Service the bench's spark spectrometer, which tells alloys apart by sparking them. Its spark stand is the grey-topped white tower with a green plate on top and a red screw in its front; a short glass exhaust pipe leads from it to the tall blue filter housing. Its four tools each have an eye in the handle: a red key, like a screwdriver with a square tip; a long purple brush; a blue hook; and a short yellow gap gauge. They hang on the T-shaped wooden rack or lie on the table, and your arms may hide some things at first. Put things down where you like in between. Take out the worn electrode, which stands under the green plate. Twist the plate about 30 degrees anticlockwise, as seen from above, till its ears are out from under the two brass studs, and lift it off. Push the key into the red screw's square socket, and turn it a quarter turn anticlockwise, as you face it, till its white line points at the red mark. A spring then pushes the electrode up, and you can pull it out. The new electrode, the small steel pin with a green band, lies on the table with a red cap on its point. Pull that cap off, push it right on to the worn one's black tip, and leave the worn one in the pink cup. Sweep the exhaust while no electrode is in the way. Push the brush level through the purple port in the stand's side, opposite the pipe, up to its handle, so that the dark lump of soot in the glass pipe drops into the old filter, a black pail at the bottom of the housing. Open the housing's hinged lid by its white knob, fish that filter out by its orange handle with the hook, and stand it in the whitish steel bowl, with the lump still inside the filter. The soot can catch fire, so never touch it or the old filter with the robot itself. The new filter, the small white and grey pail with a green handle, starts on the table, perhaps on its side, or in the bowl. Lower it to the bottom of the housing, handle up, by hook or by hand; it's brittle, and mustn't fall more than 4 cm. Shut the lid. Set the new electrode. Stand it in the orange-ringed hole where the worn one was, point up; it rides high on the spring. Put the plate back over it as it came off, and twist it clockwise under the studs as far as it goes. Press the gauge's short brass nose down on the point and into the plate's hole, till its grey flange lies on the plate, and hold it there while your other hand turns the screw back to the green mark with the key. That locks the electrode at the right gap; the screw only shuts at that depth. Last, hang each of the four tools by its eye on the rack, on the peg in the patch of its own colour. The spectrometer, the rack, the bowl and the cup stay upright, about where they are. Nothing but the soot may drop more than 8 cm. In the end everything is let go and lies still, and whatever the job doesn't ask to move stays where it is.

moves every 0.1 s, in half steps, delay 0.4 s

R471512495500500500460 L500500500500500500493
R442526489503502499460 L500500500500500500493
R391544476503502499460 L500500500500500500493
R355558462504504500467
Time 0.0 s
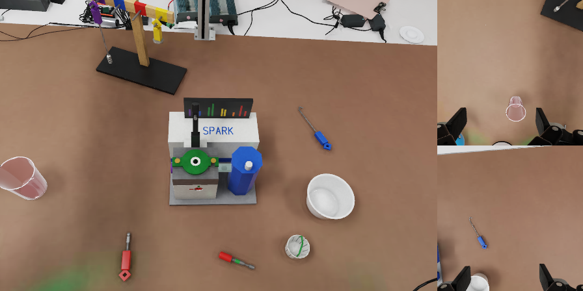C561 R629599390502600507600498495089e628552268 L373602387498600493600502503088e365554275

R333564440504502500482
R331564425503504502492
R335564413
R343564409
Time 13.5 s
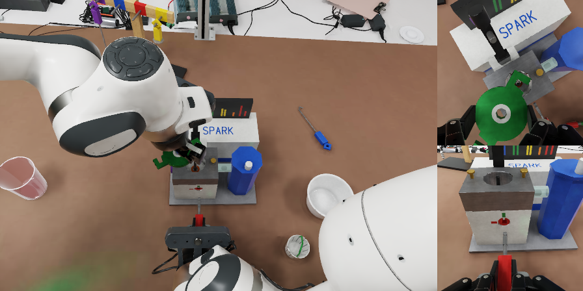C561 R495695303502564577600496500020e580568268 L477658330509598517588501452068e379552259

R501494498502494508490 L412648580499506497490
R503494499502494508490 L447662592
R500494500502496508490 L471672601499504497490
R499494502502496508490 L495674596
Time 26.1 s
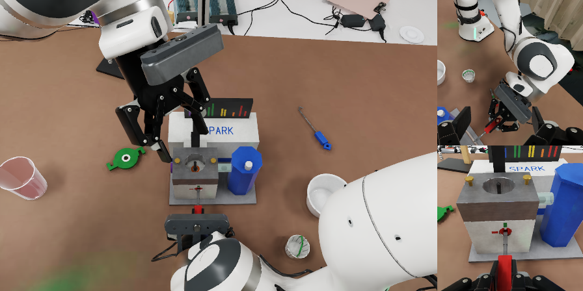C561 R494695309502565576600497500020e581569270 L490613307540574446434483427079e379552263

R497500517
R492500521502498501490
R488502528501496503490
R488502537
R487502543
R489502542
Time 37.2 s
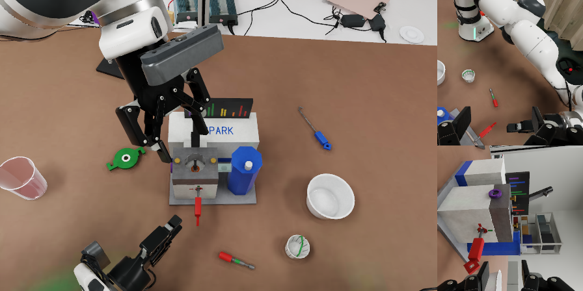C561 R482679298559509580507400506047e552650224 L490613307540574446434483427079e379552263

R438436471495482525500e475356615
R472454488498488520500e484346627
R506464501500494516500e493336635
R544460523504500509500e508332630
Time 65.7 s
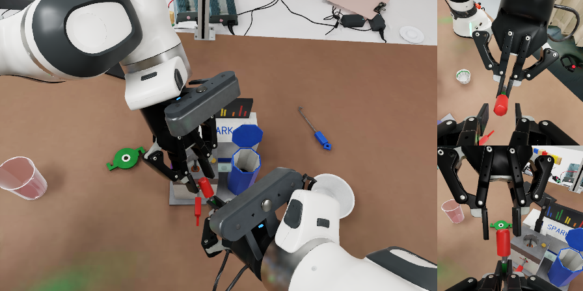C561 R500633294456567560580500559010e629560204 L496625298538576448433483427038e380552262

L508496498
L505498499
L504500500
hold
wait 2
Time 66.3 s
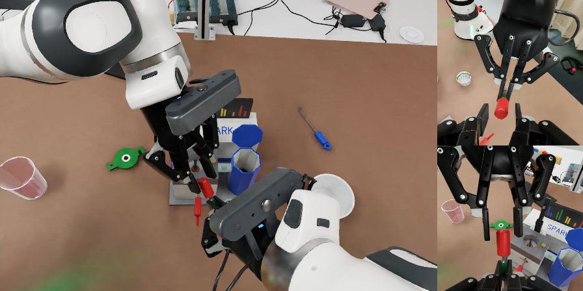C561 R500633294456567560580500559010e629560204 L497624298540575447434483427038e380552262

L502500501500502500462
L502500501500502500462
L502500501500502500464
L502500501500502500481
L502500501500502500482
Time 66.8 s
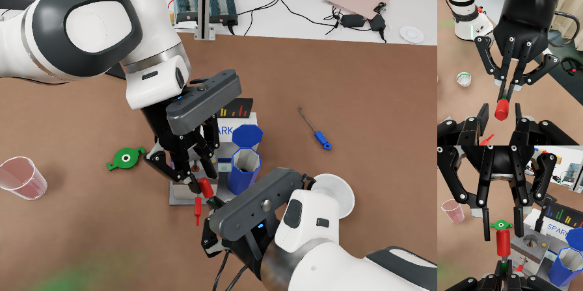C561 R500634294456567560580500560010e629560204 L497624298540575447434483427037e380552262

L502500501500502500482
L501500503500502500482
hold
hold
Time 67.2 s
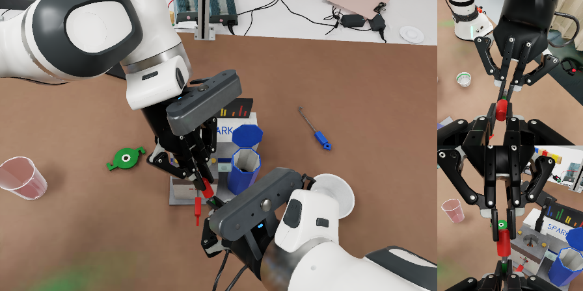C561 R500634294456567560580500559010e629560205 L497624298540575447434483427018e380552262

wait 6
L492492507501504503490
L480484514500504504490
L474474522
L470470529502502504490
R504506500 L467468534
R504508500 L467468534504498505490
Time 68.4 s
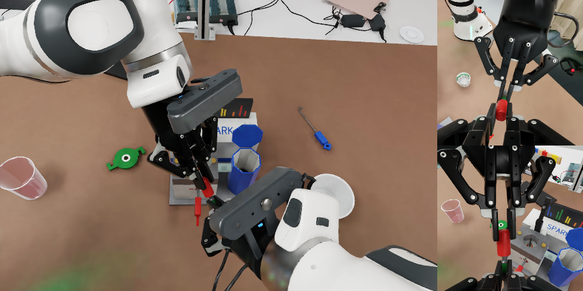C561 R500633294456567560580500560010e629560205 L497624298539575446433482428018e380552263

R505506499 L463464536504498505490
R504506500 L460460537503498506490
R504504500 L460478560504484521490
R504504500 L462498582505468535490
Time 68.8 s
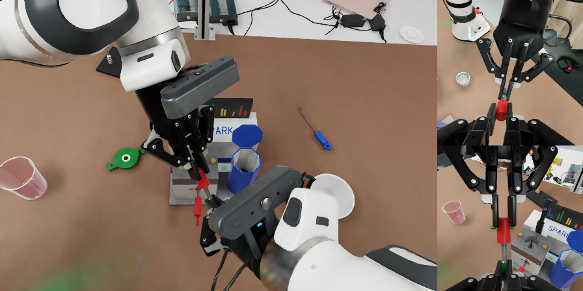C561 R500633294455566560580500560010e629560205 L495619302538575445432482429018e380552264

R504504500 L479540592507448548490
R504504500 L497576593510436554490
R504504500 L509606584512428555490
R504504500 L516620572513424556490
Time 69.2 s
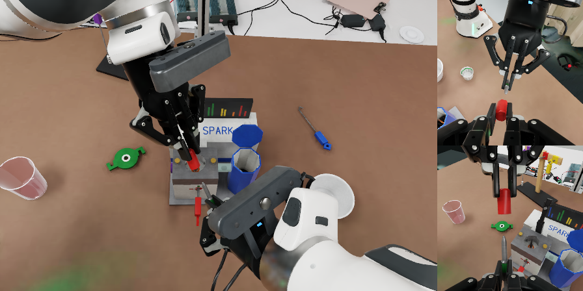C561 R500633294455567560580500560010e629560205 L490614310535579450438480424018e380553265

R504502500 L518624557516422551490
R504502500 L515624550520420549490
L509622544523418544490
L502624540527416541490
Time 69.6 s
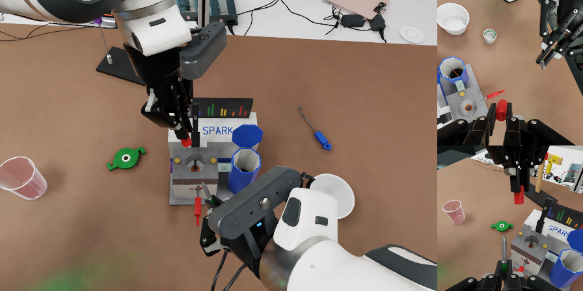C561 R500633294455567560580500560010e629559205 L489627324526590465474472408018e383555271

L496620535528416535490
L495614529529420530490
L491588520524436523490
L488564512520450517490
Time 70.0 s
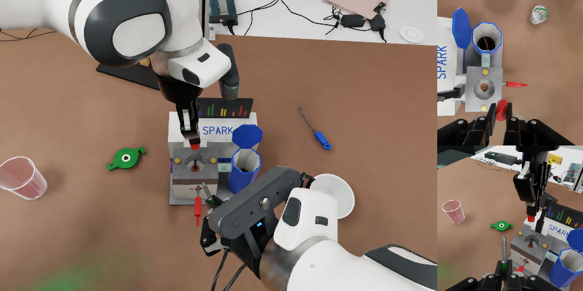C561 R500633295456567560580500560010e629559205 L492646331513598483520480404018e388559277

L486534508516468509490
L484514507511482504490
L481500505508492502490
L479498504506494501490
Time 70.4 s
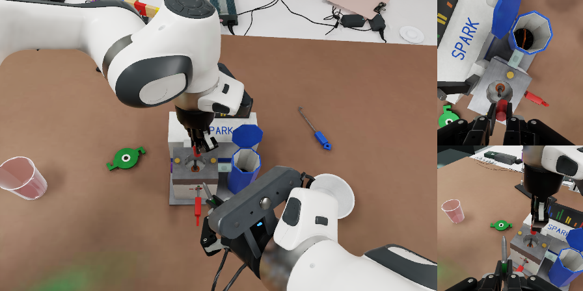C561 R500634295456567560580500560010e629559205 L494662334503600496554495416018e393562279

L479498504506496501490
L480498502506496501490
L481496501506496501490
L482496499506496501490
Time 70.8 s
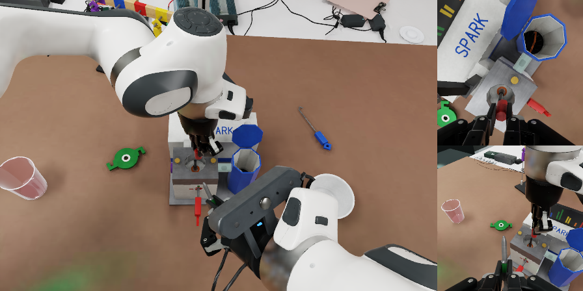C561 R500634295456567560580500560010e629559205 L494664335501600498559498419018e395562280

L482496499506496501490
L482496499506496501490
L482496499506496501490
L482496499506496501490
L482496499506498501490
L481496496
L484494495
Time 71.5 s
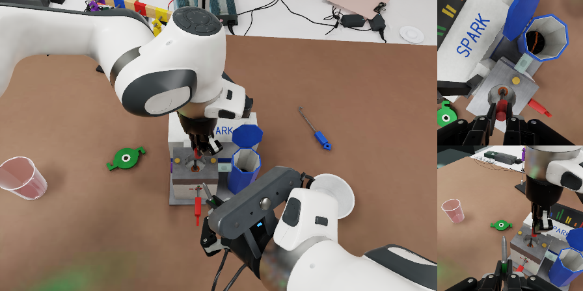C561 R500634294456567560580500560010e629559205 L494664335502600498559498420018e394562280

L488494497
L489494498
L491496499
L494496499
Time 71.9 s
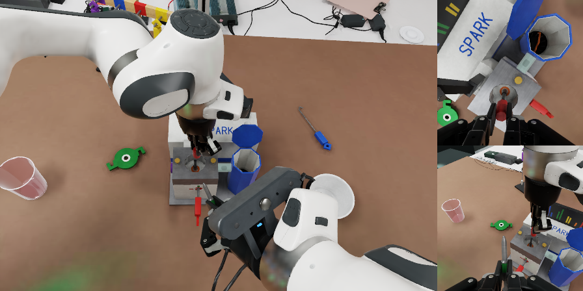C561 R500634294456567560580500560010e629559205 L493664335501600500560499420018e394562279

L494498499
L494498499
L494498499
L494496499
L494496499
L494496499
L494506499
L494514499
L494518499
L497514498
L498514499
L501516498
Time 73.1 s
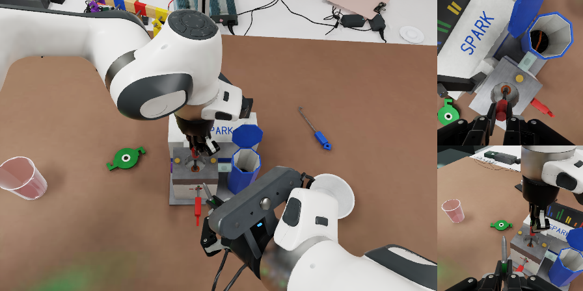C561 R500634294456567559580500560010e629559205 L493664335501600501560500420018e394561278

L503520499
L503520499
L504516500
L505512503
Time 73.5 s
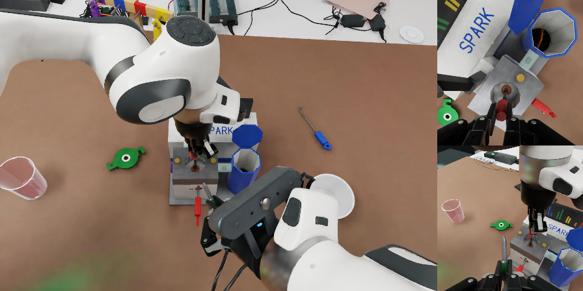C561 R500634294456567560580500560010e629559205 L492666335501600501560500420018e394561278

L505510503
L505508503
L505508503
L506508501
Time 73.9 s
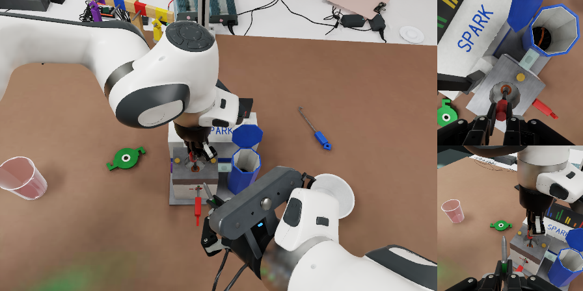C561 R500633294456567560580500560010e629560205 L491668335501600501560500420018e394561278

L506508501
L506508501
L505508503
L505508503
L505508503
L505508503
L506508501
L506508501
L506506501
L505504503
L505504503
L505502503
L505502503
L505500503
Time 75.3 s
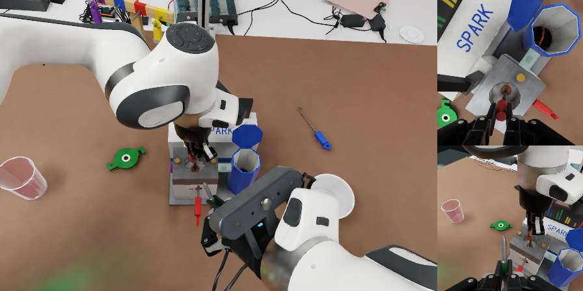C561 R500633294456567560580500560010e629560205 L491668335501600501560500420018e394562278

L505500503
L505500503
L505500503
L505500503
L505500503
L507500504
L509500505
L507500504
L504500500
hold
L500498500
L500496500
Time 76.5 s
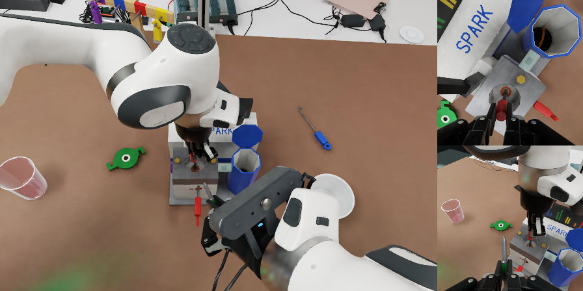C561 R500633294456567560580500560010e629560205 L492669335501600501560500420018e394562279

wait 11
L498506499
L498510499
L498516499
L498520499
L497526501
L496530502
L498532503
L498534503
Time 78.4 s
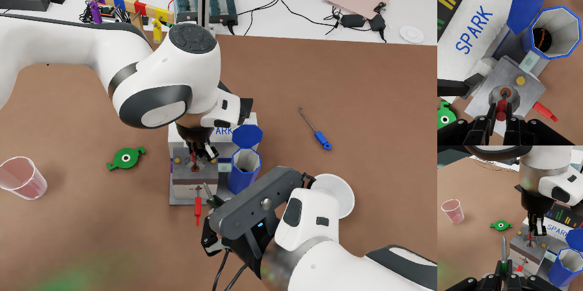C561 R500633294456567560580500560010e629560205 L492670335501600501560500420018e395563279

L498538503
L496542502
L496548502
L495552501
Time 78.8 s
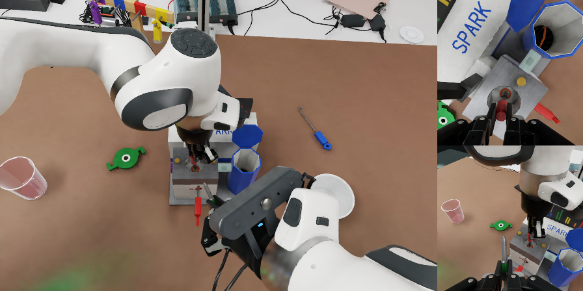C561 R500633294456567560580500560010e629560205 L492672335500600500560500420018e396563280

L495554501
L495552501
L495542501
L493536500
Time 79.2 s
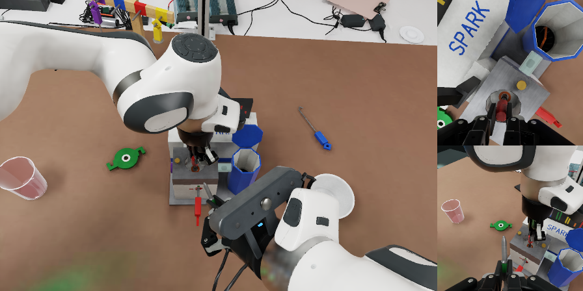C561 R500633294456567560580500560010e629560205 L493676335500600500560500420018e396564282

L492540502
L492546502
L492548502
L494546499
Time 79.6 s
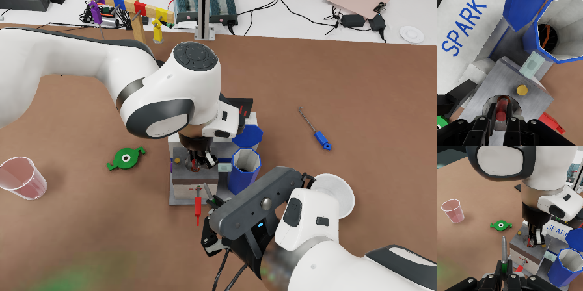C561 R500633294456567560580500560010e629560205 L493679335500600500560500420018e397565283

L495542497
L495542497
L495542497
L495542497
L495542497
L495542497
L495542497
L495542497
L495542497
L492524491498500499490
L490506485496500500490
L489492482
L489476482
L491460483
L492446486
L492424486496500495490
L494406487496500495490
L493390489496502495490
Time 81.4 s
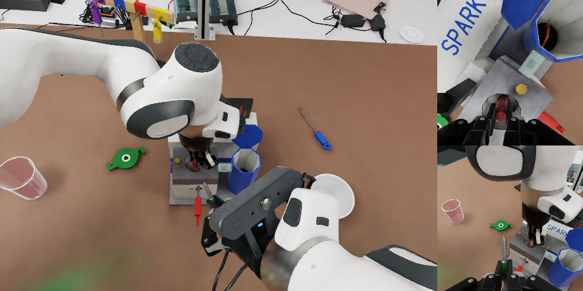C561 R500633294456567560580500560010e629560205 L493678335499600500560501420018e397565282

L491380488496502495490
L479382500496502495490
L466386510496500495490
L416414532494496494490
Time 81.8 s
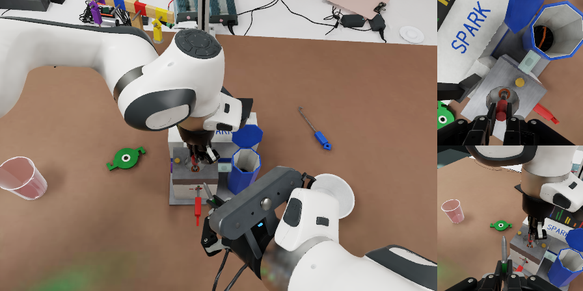C561 R500633294456567560580500560010e629560205 L493668335499600500561501421018e395563279

L373438551494492494490
L337464558496490495490
L315480552497488494490
L306492528500488493490
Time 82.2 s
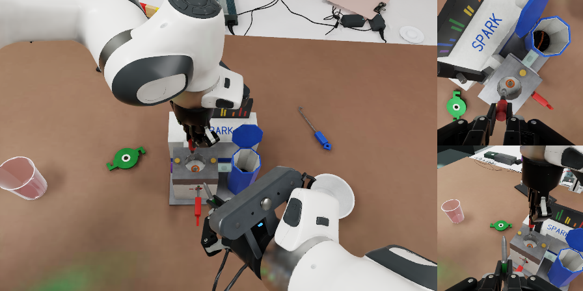C561 R500633294456567560580500560010e629560205 L490653337499600501563502422018e391559276

L305498509500488493490
L304504490502486492490
L304510479502486492490
L307518466502486492490
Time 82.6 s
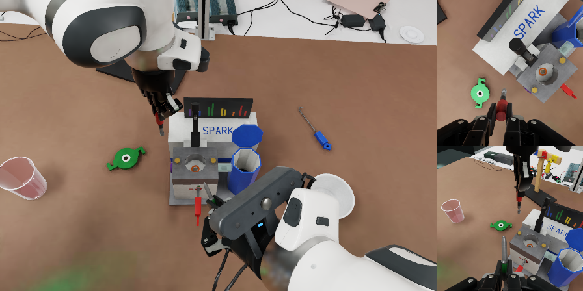C561 R500633295456567560580500560010e629560205 L469647349499600500568501427018e383555271

L306524459502488492490
L308530448504488493490
L309536442506488494490
L314542429506488494490
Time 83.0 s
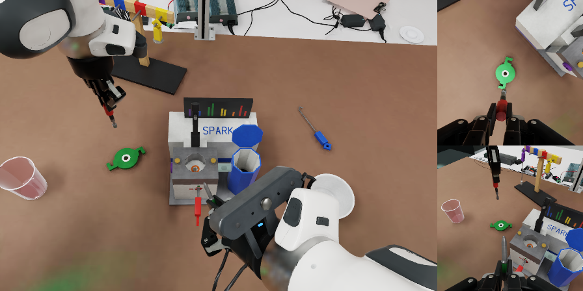C561 R500633295456567560580500560010e629560205 L436648353498600499575501434018e373551259

L318548419507488495490
L327556404507488495490
L337562391509488496490
L382602408508492498490
